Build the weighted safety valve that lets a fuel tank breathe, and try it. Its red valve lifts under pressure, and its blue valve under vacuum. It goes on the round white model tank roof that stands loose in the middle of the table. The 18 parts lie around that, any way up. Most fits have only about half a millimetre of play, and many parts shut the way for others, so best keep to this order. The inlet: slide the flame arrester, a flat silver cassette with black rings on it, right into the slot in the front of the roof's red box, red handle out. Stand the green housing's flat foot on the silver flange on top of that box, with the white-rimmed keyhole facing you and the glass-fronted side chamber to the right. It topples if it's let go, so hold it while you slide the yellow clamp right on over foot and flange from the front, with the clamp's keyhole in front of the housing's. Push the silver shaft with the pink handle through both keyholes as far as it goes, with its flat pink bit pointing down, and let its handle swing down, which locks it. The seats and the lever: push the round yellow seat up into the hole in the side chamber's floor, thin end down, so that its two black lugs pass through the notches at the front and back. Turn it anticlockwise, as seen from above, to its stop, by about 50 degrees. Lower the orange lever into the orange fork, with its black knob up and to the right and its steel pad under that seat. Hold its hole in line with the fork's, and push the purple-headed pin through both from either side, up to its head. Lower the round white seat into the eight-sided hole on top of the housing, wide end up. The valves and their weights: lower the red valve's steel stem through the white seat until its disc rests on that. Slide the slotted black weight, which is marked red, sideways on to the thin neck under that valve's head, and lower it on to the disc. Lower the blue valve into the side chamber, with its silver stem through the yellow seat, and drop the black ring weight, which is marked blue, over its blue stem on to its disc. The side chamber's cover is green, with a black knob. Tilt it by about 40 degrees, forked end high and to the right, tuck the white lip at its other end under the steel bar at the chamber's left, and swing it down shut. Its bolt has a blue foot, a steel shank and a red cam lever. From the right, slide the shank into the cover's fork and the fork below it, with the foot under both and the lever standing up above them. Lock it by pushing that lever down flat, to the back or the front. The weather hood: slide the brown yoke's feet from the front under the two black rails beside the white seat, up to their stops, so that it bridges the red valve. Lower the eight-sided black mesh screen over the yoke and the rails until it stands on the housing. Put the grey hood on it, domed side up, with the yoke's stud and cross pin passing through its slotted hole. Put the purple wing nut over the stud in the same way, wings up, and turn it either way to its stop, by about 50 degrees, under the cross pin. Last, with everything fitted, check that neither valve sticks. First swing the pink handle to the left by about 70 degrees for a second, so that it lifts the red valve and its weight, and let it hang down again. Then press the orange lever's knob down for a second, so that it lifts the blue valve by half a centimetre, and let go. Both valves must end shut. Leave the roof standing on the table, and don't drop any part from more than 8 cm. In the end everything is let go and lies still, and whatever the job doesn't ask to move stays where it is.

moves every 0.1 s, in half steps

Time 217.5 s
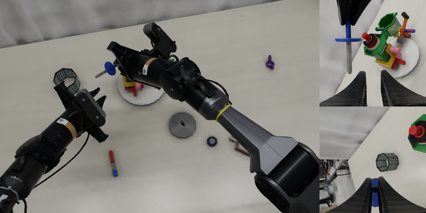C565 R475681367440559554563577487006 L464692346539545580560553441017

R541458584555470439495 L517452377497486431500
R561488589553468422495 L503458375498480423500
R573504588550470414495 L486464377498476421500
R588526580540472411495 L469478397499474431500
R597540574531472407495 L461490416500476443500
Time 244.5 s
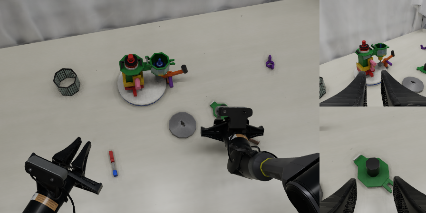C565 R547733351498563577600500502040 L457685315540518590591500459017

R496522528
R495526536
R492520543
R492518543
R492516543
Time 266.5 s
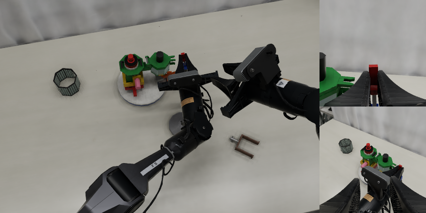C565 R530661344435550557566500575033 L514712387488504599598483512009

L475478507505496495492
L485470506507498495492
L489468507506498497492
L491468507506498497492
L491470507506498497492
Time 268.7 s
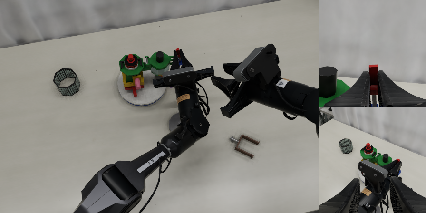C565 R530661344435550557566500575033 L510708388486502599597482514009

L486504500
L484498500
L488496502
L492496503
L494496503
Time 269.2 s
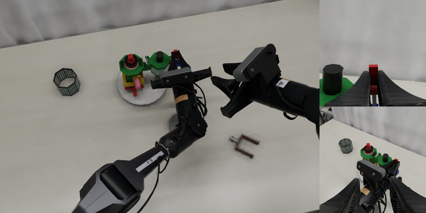C565 R530661344435550557566500575033 L509708387486503599597482514009

L494496501
L494496501
L496496501
L498498502
hold
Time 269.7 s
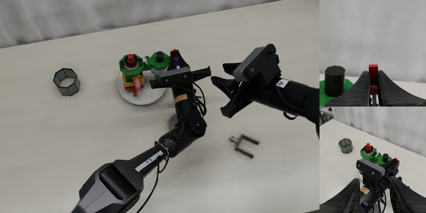C565 R530661344435550557566500575033 L508708387485502599597482515009

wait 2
L500504500
L500510500
L500512500
L500512500
L502514500
L500518502
L500520502500500502492
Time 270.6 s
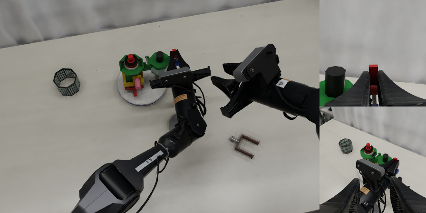C565 R530661344435550557566500575033 L508708387485502599597481515009

L500518502
L500514500
L498510500
L496506499
L494506499499498510492
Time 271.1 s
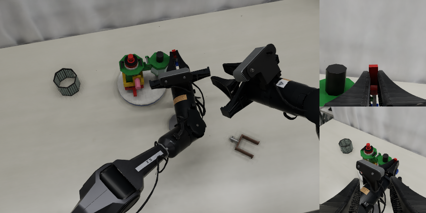C565 R530661344435550557566500575033 L508709388485501599597481515009

L492506497496498518492
L490502497495498524492
L490502497495500526492
L488502498497500524492
L490502499497500524492
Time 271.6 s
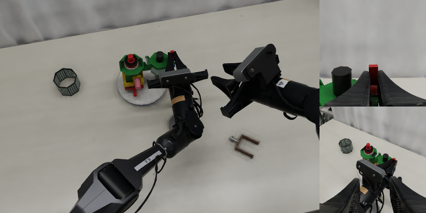C565 R530661344435550557566500575033 L506709387485501599599495515009

L492500499496500516492
L494500499497500510492
hold
hold
hold
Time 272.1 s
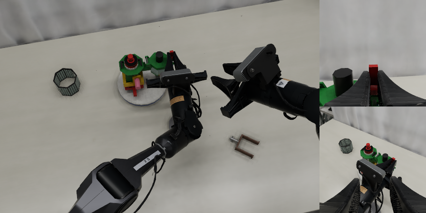C565 R530661344435550557566500575033 L506709387485501599599499515009

R500500500502500502468 L498502500497500504514
R500502500502500502468 L498502500499500504511
R500502500500500500482 L498502502500500502507
hold
hold
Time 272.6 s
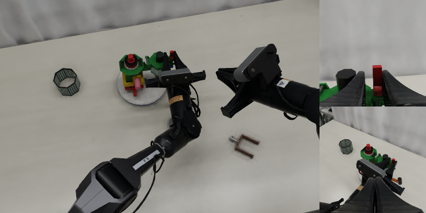C565 R530661344434549557566500575000 L505709387484502599599501516019

L504500499
L504500499
L504500499
R495474509508500501500 L512500483501502496500
R487448518516500502500 L520500468501502494500
R478418545524504505500 L519496450503502494500
R473404569529506506500 L521492434503504496500
R465468594514510504500 L494460437508514503500
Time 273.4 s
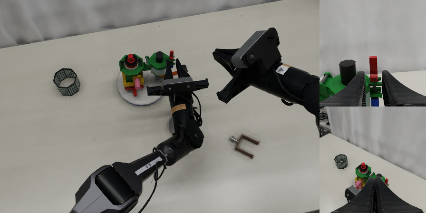C565 R526648351434540564567492574000 L507709380487502599599501513019

R459534608498514502500 L469430445511526508500
R458594601484514496500 L435418455515538508500
R459618591481512493500 L408420461513544508500
R461626578481512491500 L399458444501550504500
R462628570481512491500 L399492422489554505500
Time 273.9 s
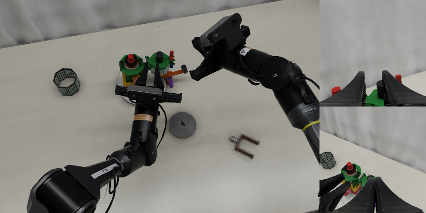C565 R518668369440549564572498569000 L491694368515496599599508485019

R462634559483510492500 L414530404478550501500
R463640552483510490500 L427552397470546498500
R466642542483510488500 L438562421468532496500
R467640534485508488500 L444566448470520496500
R472612527489506490500 L461552477478510497500
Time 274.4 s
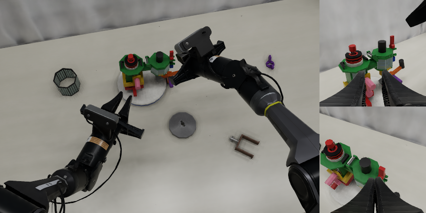C565 R511697378448561560576501565000 L476704352540514591591503459019

R477582523493504493500 L469540492484502498500
R481548520 L482522500492500497500
R485526520 L490512501
R489506519 L494510501
R492498513 L496508501
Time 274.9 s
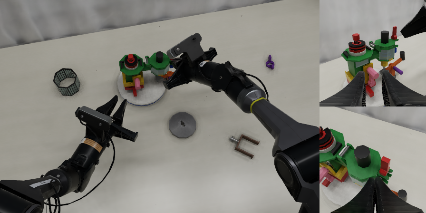C565 R508706380451564558577501564000 L474706351541517590591501458019

R495496509 L496508501
R495498507 L496510501
R495498507 L496508501
R495498507 L496508501
R495498505 L498504500
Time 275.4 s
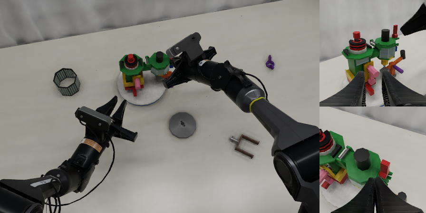C565 R508706381451564559577501564000 L473707351541518590591500459019

R497500504
hold
hold
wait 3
R503500508
R504502515
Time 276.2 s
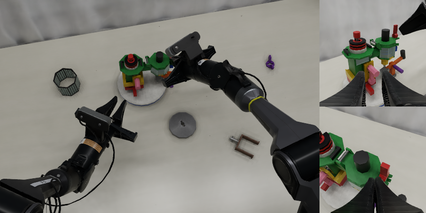C565 R507706382450563560577500564000 L473707351541518590591500459019

R502502516
R502504516
R504502517
R506502517
R504500515
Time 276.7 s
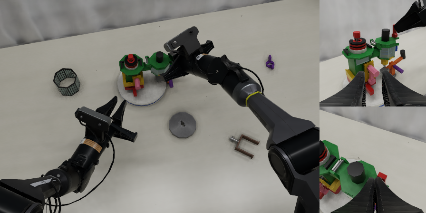C565 R506706385450562560577500564000 L473707351541518590591500459019

R504500515
R506500515
R506502515
R506504515
R506508515
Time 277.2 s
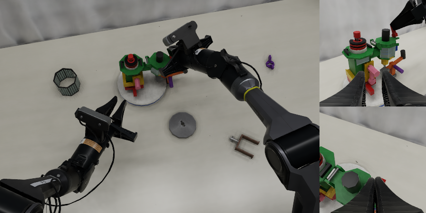C565 R506705389450562560577500564000 L473707351540518590591499459019

R506508513
R506508513
R506508513
R506510513
R507512511
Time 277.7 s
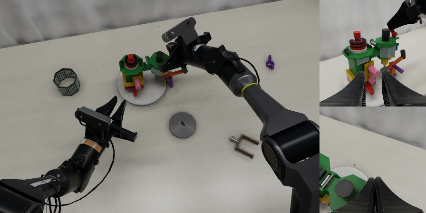C565 R505705392450562560577500564000 L473707351540518590591499459019

R507516511498502500500
R507520509
R509524509
R507526509
R505528509
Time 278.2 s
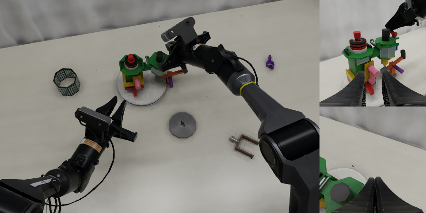C565 R505707393450562560577500564000 L473707351540518590591499459019

R505526505
R506520503
R506512501
R506508499
R506508499
R506508499
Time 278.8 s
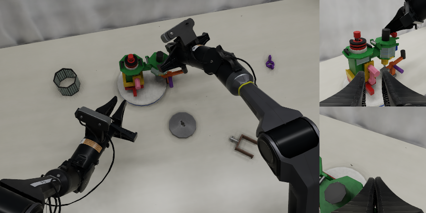C565 R505709394450562560577500564000 L473707351540518590591499459019

R506508499
R506508499
R506508499
R504506499
R502506498
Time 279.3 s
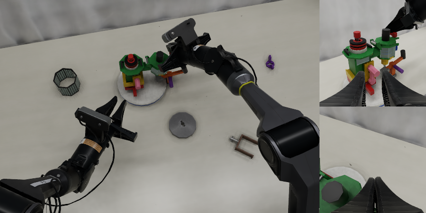C565 R505709394450562560577500563000 L473707351540518590591499459019

R500504498
R500504498
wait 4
R496484497 L488480496502504498500
R493466495502498500500 L475460493507508495500
R502462486499496496500 L454442480507516493500
R509458477495492489500 L442430466507522493500
R519476462490490483500 L436436449504526499500
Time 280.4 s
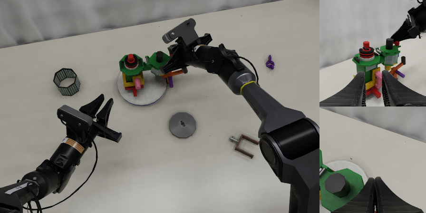C565 R507709391452567557576499565000 L464699348547513587588497453019

R530494454489488478500 L436446437502526502500
R537508448487486476500 L448470437497522508500
R540518443485486476500 L458486440493518509500
R547524434482484471500 L472498454493512509500
R556524427480482467500 L478504465493508507500
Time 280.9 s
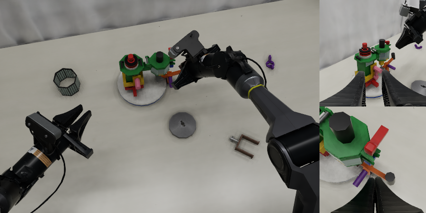C565 R515716380461582542569496572000 L454693337557516581582499442019

R572528413477480463500 L489504480495504505500
R583532404473480460500 L493502491
R595530396471480458500 L497500496
R601526393469480458500 L496500497
R605518391467482457500
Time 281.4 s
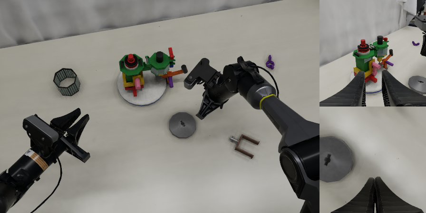C565 R534726358483597517558496582000 L454694336558517580581499441019

R609512392467482457500
R611504394467484457500
R611500394469484458500
R592504416477488465500
R571512437481490473500
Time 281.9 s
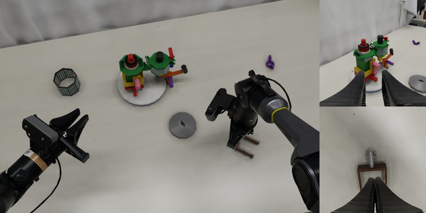C565 R555731337509599494549501587000 L453694336558518580581500441019

R540516469492494485500
R520518489499496492500
R508508501
R501502508
R499498510
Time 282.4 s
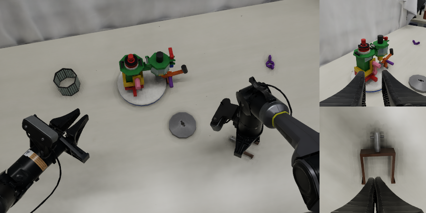C565 R559734333514599490547502588000 L453694336558518580581500441019

R499496510
R499496508
R499496508
R499496508
R497496506
R497496506
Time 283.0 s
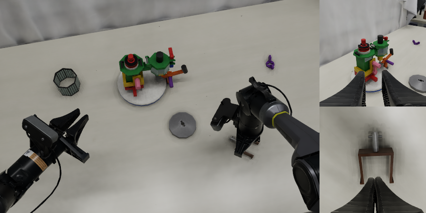C565 R559734333515598491546501589000 L453694336558518580581500441019

R497496506
R497498506
hold
hold
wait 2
R502506498498500500540
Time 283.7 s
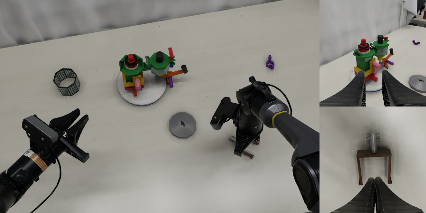C565 R559733334515599492547500588006 L453694336558518580581500441019

R502510498498500500540
R500514498498498502540
R500514498500498502535
R501516496498498502521
R501518492498500502508
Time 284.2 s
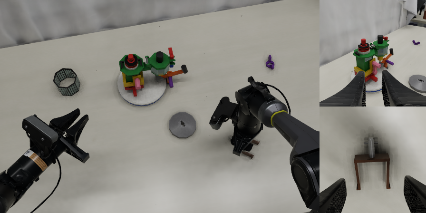C565 R558735335514599493546500589064 L453694336558518580581500441019

R503518490
R503518490
R508528489
R512536489
R513542490
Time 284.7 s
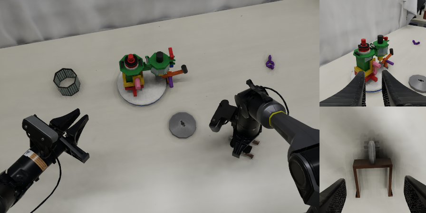C565 R559740334513599493546500589064 L453694336558518580581500441019

R513544490
R512534489
R510526489
R507516491
R507510491
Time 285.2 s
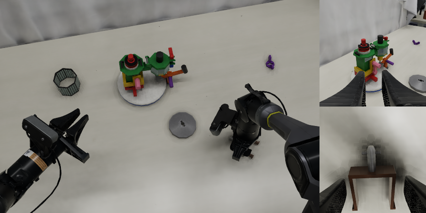C565 R559745334513599493546500589064 L453694336558518580581500441019

R507506491
R508504489
R508504489
R505504491
R503502496
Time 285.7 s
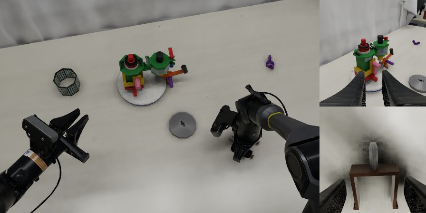C565 R560745333514599492546501589064 L453694336558518580581500441019

hold
hold
hold
R500500500500500498460
R500500500500500498460
R500500500500500500460
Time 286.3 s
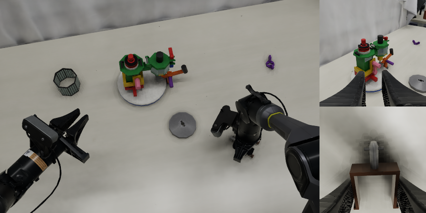C565 R560745333514599492546501589047 L453694336558518580581500441019

R498500500500500500460
R498500500500500500460
R498500500500500500460
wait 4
R498486502 L507486495506494503500
R496470503502500502490 L513472492509488507500
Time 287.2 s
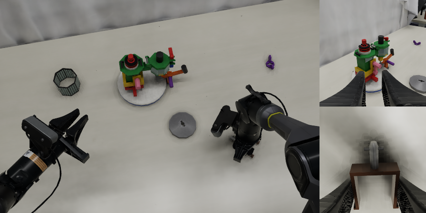C565 R560745333514599492546501589047 L453692335556518581582501443019

R476448499507496509490 L517458476513480508500
R455428492512494516490 L517450462513472508500
R411430498524490529490 L514460441506472503500
R378442504535490541490 L507472430498474498500
R362456522538492546490 L503492430491482493500
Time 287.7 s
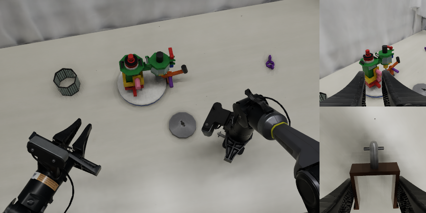C565 R547735333499600505543496590047 L457683324542514590590507457019

R357460543540496548490 L503506436487490490500
R359456556538500546490 L502512452487496492500
R363450558538502546490 L505510466489498494500
R361440562540504548490 L504506482494500497500
R360436564540506548490 L503502492
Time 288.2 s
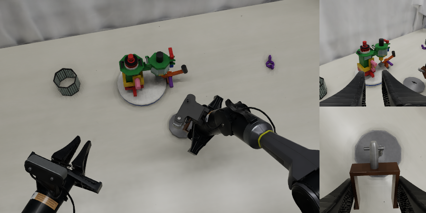C565 R519727342470591529546487588047 L457685316540518590591500460019

R364430564538508547490 L503502496
R368424563538512547490 L504500499
R373416562540516550490 L504500499
R375408560539520552490
R381398561541528554490
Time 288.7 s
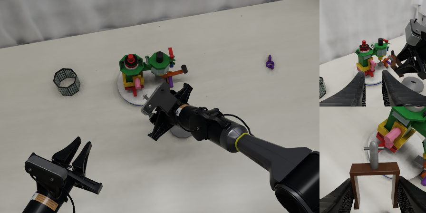C565 R492715353448567553559483579047 L458685315540518590591500459019

R387390559541534556490
R406388556543548556490
R422388552543560558490
R461410547539574552490
R492434541534582545490
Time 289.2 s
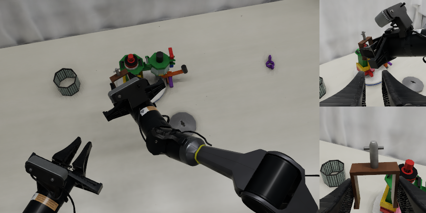C565 R474698362456528585587492548047 L458685315540518590591500459019

R532474559524582531490
R556508576515578520490
R553524570509554511490
R537528551505532505490
R518516531504514503490
